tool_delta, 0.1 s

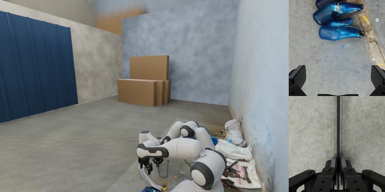R 151 1093 1368, -1 100 -2, 100 1 5, 5. L 6 801 940, 1 100 -1, 64 -1 -77, 85. Camera 1116, 0 21 98, 100 0 0

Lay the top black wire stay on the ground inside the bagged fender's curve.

R504495498498503499495
